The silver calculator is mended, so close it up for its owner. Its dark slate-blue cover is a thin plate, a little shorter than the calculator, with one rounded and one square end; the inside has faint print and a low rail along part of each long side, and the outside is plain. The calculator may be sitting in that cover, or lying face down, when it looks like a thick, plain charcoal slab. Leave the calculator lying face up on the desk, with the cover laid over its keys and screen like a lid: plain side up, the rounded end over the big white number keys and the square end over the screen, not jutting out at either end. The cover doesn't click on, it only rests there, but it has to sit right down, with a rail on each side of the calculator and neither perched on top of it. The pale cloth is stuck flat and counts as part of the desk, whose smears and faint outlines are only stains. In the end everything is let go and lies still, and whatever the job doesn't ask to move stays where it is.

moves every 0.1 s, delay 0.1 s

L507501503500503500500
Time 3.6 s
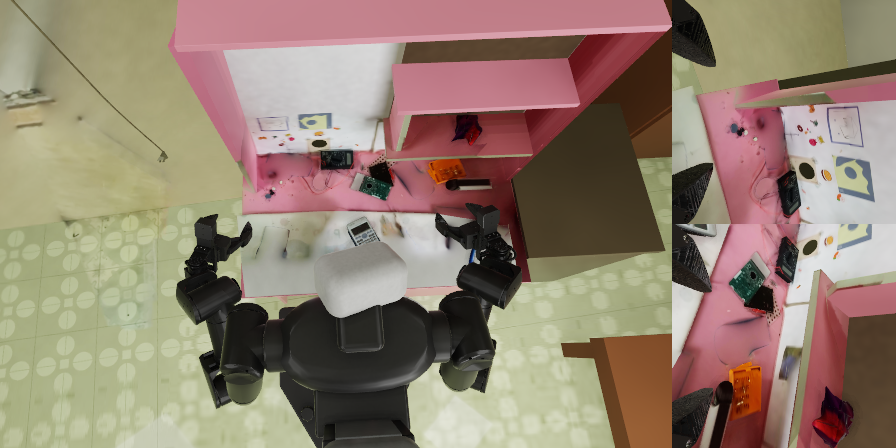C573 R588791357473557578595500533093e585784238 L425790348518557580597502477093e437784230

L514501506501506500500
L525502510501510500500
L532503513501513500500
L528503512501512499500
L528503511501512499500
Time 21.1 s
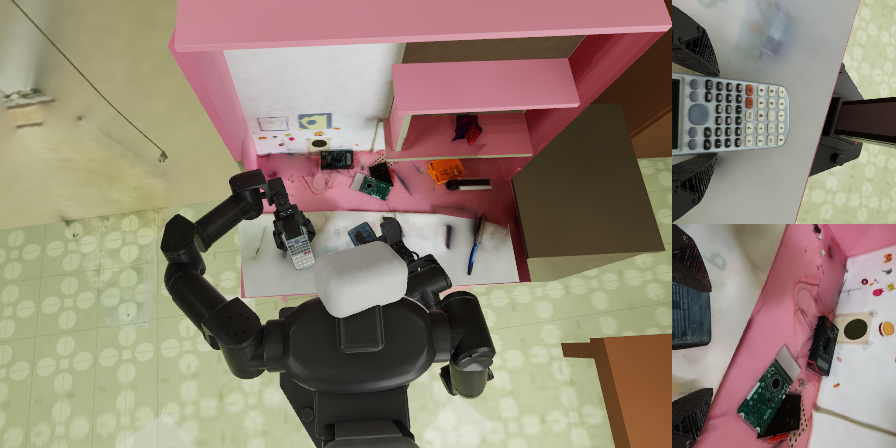C573 R527830353464563569589500546093e585782234 L467830331517588456406500465077e407744301

R486511490498499500500e507500504 L467503494501502500490
R490509492e512500507 L466506493
R495505496 L481504495
R497502498 L486507496500501500490
L486510497
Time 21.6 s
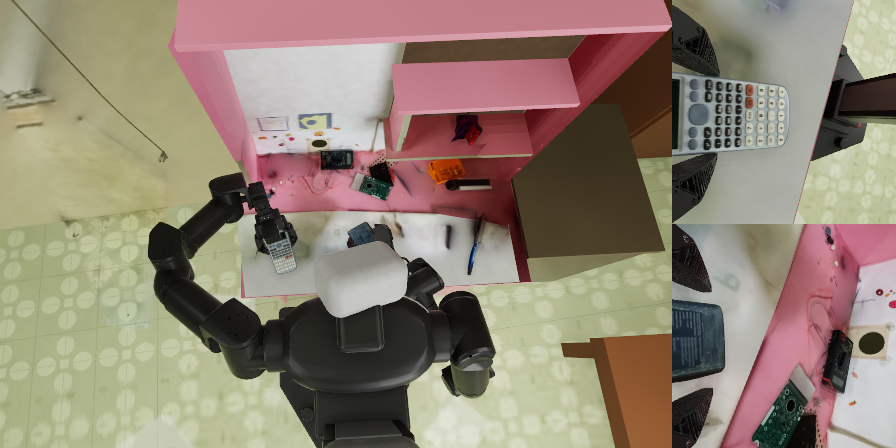C573 R522833350464564568589501546093e586782234 L455832328516588456406501467077e402743297

Re509500507 L484511496
Re511500509 L488508497
L490506498
L493506499
L495506500
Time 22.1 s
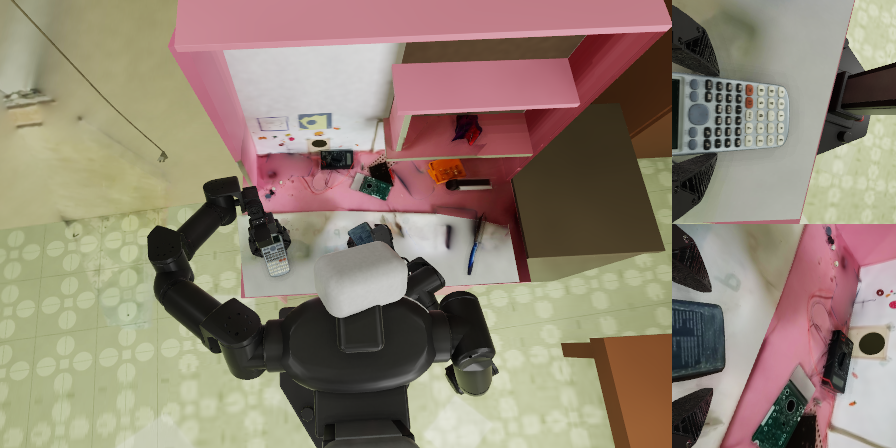C573 R522833350464564568589501546093e589782235 L449837327516588456405500467077e402744296

L497505500
Re510499508 L499504500500501500490
Re511499508 L500504500
L500503501
L501502501
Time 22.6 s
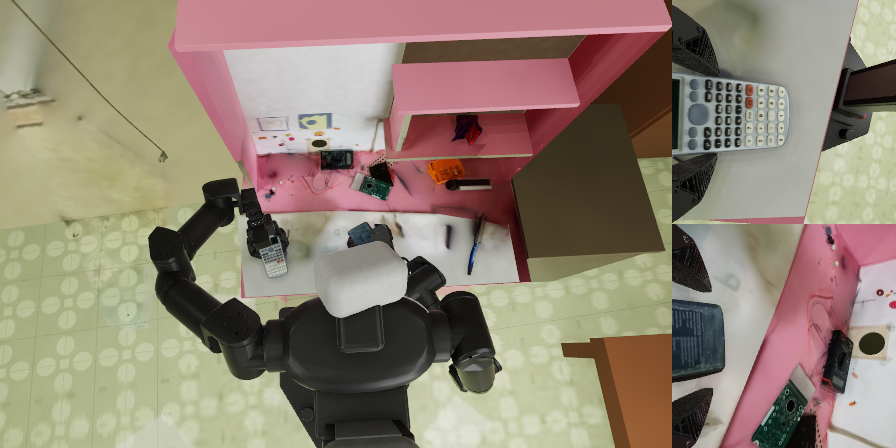C573 R522833350464564568589501546093e591782236 L447839326515588456405500468077e403745296

L501503501
L501502501
hold
L501499501
L501499501
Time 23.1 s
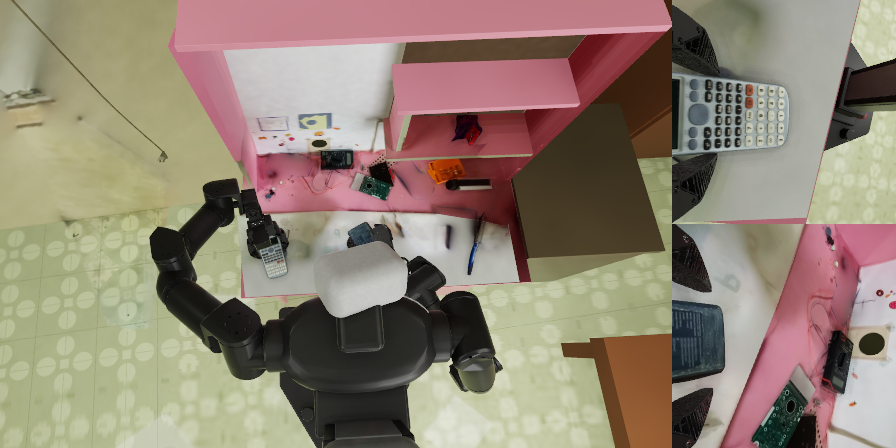C573 R522833350464564568589501546093e591782237 L447840326515588456405500468077e403745296

hold
hold
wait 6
R498504503 L500500501500500500517
R496508505 L500500500500500500517
R494512505 L500500500500500500515
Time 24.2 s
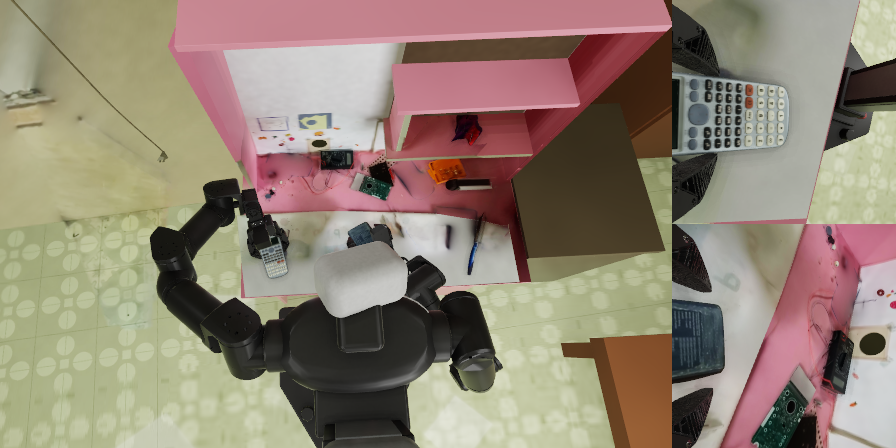C573 R522835351464564568589501546093e591782238 L448840326515588456405500468085e403745296

R494514506 L500500500500500500508
R496514504e502502509 L499491500
R498512503e505501508 L499483500
R500508501 L499480501
R500504500 L499483501
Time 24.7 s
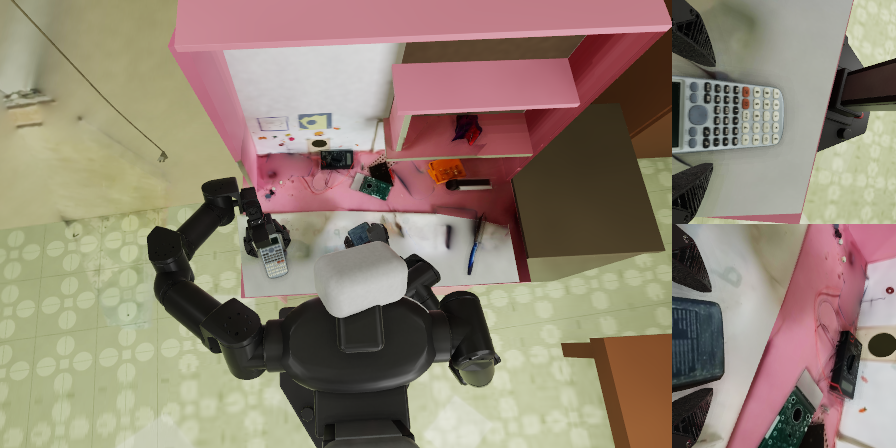C573 R520841353464564568589501546093e591783241 L448835326515588455405500468093e402743296

R500502500 L499485501
R500502500 L499489501
L499491501
Re506499505 L499492500
Re506499505 L499493501
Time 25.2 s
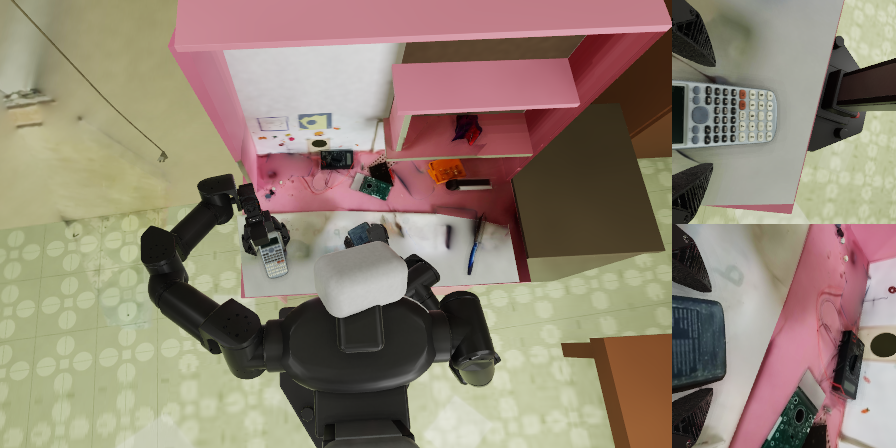C573 R520841353464564568589501546093e591783241 L448829326515588455405500468093e399741295

L500494501
L500494501
L499494500
L499495500
R500500499500500500495 L499497501
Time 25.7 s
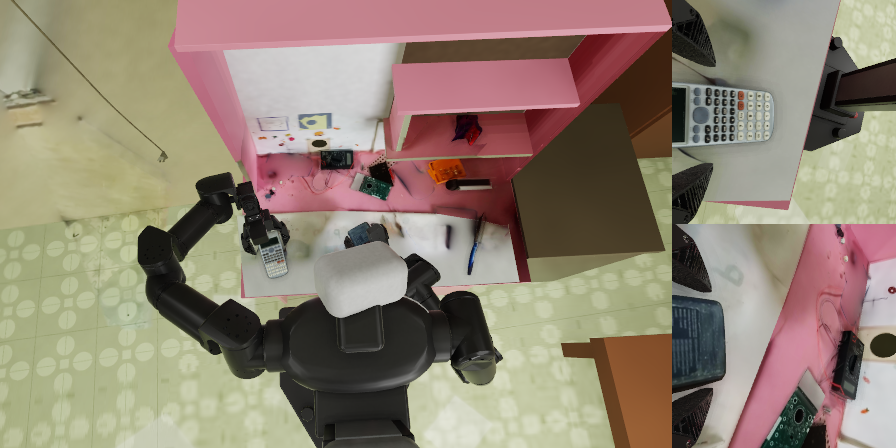C573 R520841353464564568589501546093e592783242 L448827326515588455405500468093e398740294

R500500499500499500495
R500500500500499500495
R499501500499500500494
R499501499499500500494
R500502498500500500494
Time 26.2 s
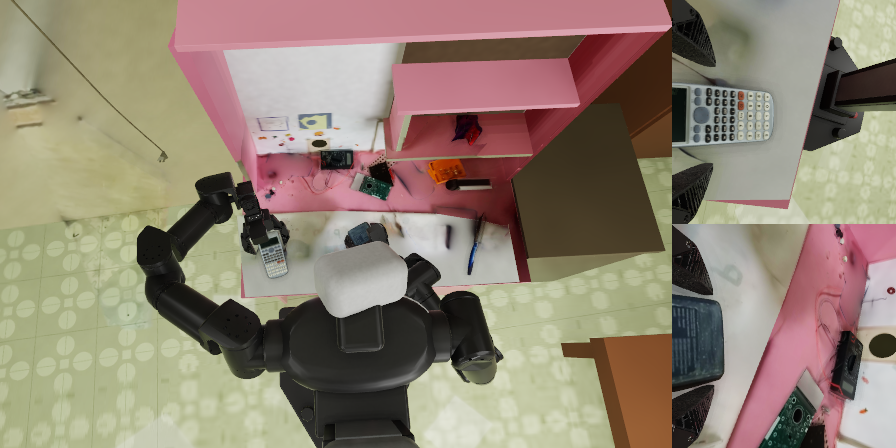C573 R520841354464564568589501547087e593783242 L448826326515588456405500468093e398739294

R500502499500500500494
R500502498499500499494
R500502498499500499495
R500502499499500500495
R500502499500500500507
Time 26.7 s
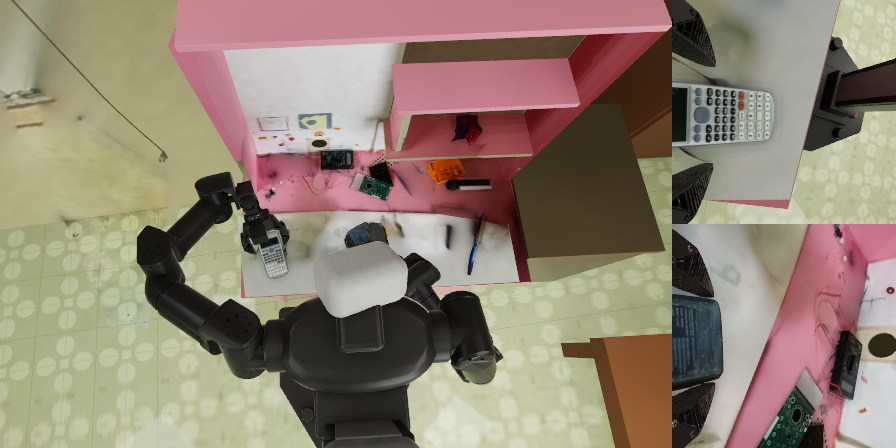C573 R520840354464563568589501546084e593783242 L448826326515588456405500468093e398739294

R501502499
R501502498
R501502499
R501502499
R501502499
R501502499
R501502499
R501498499 L505498499499499498500
R501494499 L509496497497497496500
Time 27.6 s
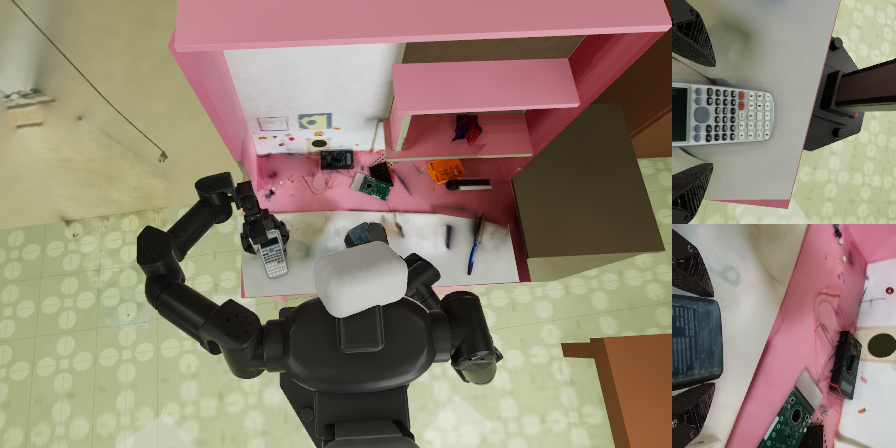C573 R520840353464563568588501547084e593783242 L448826326516588455405501468093e398740294

R501485500 L517493495494495492500
R501477502 L524491493491493490500
R499469506504500505500 L529490492490492489500
R498468506506500509500 L530490492490491488500
R499470505509501512500 L528489492489491488500
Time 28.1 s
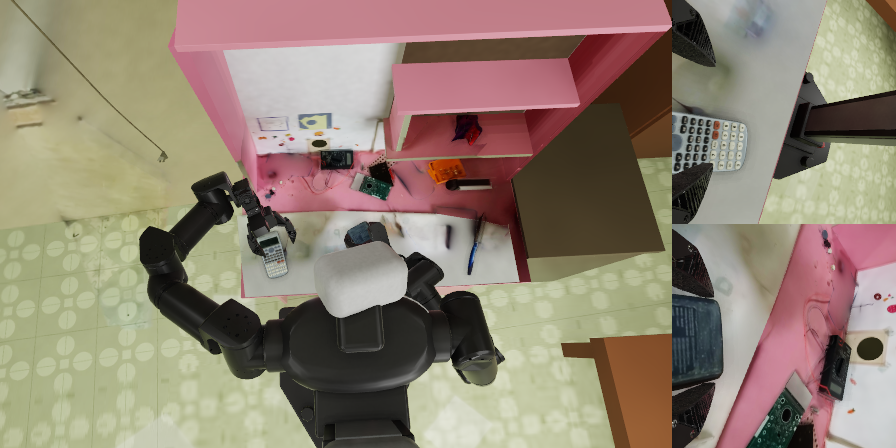C573 R519831353460560569588505548084e594782240 L460819324538576447412512454093e399741294

R498471504510501515500 L527487493489491488500
R499475502509500515500 L527485494489491488500
R500476503509500515500 L526485494489491488500
R499477503509501516500 L525484495489491489500
R499480503509502516500 L524483497489491489500
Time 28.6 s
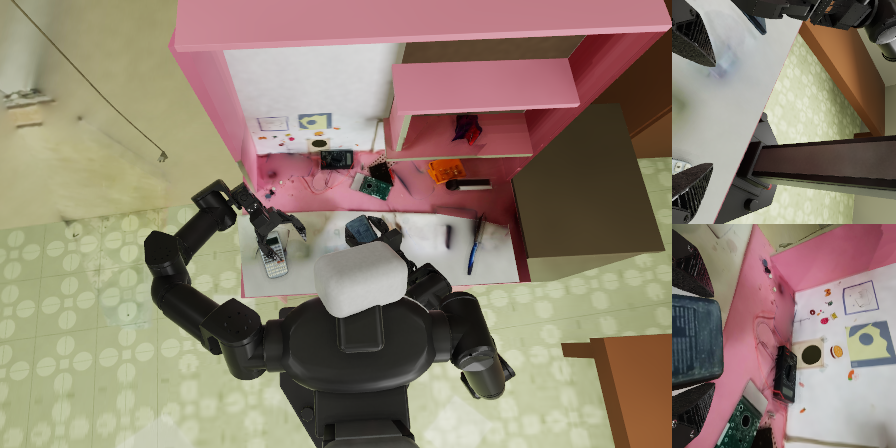C573 R516817354446533578584520550084e596778232 L473811322562553442425518436093e400745293

R498481503509502516500 L523482498489491488500
R498481503508502517500 L521482499488490488500
R498482504508502517500 L521482499488490489500
R498482505507503517500 L520481500488491489500
R497483505507502517500e489507508 L517481501488491490500
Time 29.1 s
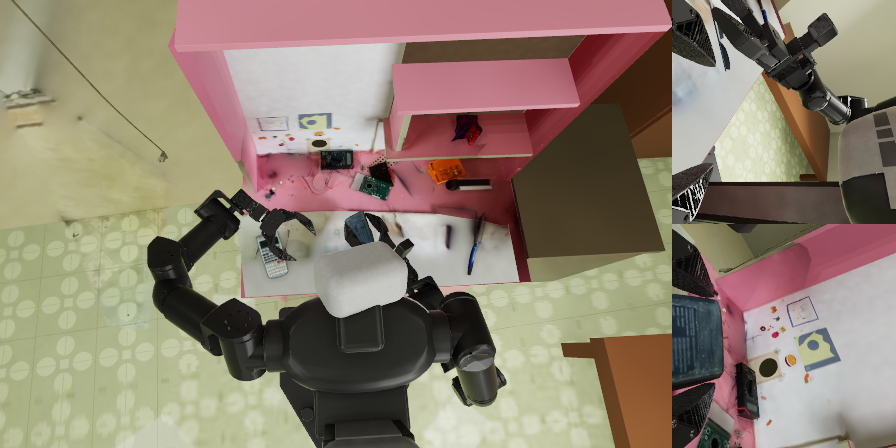C573 R515809355443507582578535552084e590779229 L483801322579529446440517422093e400748291

R496482505507502517500e490508513 L516482503488490490500
R495484504506501517500 L515481504488490490500
R493482504505501518500 L514482504487490490500
R494481505504501518500 L513482505487490490500
R495479505503500519500e494507518 L512484505487490490500
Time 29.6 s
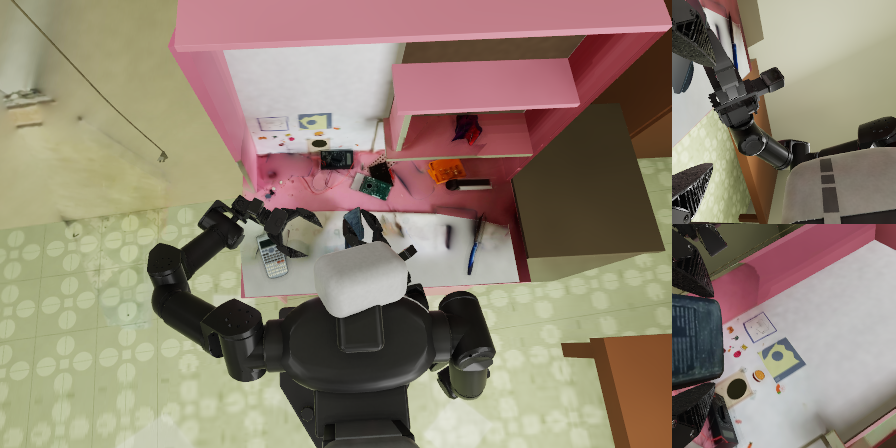C573 R512800356447478582563555555084e582783233 L492789326592500461461505408093e399750286

R495474506502498518500e504506520 L510484506488491490500
R491471504501495517500 L509485507487491490500
R491466505500494517500 L509485509487490491500
R492464505499493516500 L509486508487490491500
R493461505499490514500e520500519 L507487509487491491500
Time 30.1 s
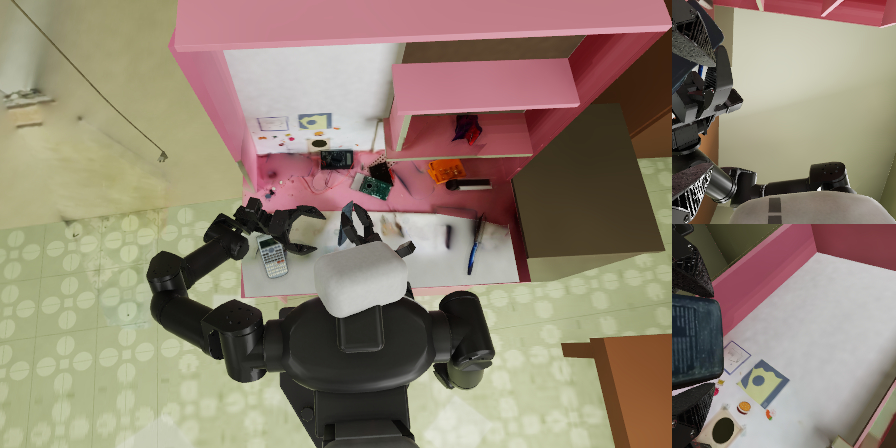C573 R508788358450463578537572558084e583785240 L496780332596477481478488403093e398752282

R494461505499488513500e526499523 L506489509486491491500
R493462504501485510500 L505490511486490491500
R492462503501485510500 L505491510486491491500
R495464505501486508500 L505492510486491491500
R496465505502486507500 L505493510486491491500
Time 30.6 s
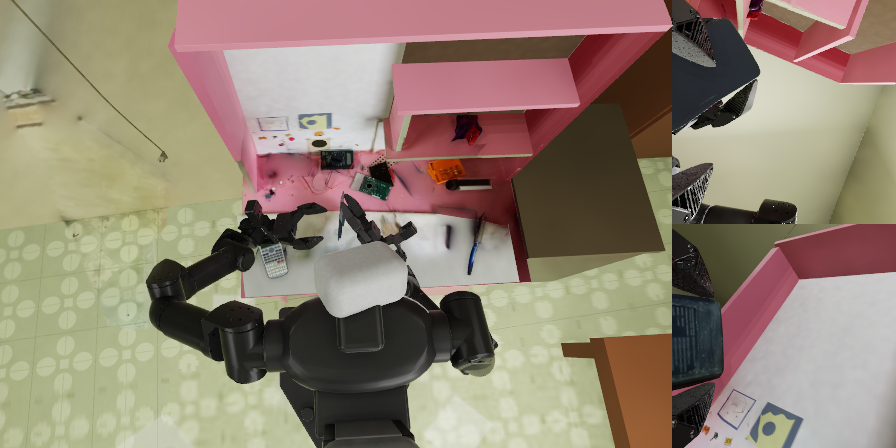C573 R503772359439455565506579561084e592784249 L499774339592461506492466406093e397754278

R501477505503492504500 L503497504492495495500
R501484504503496502500 L502497504492495495500
R499487502501495502500 L501496511488492493500
R501489503501498502500 L503497510486491491500e502509486
R502492503 L503498510486491491500e502510486
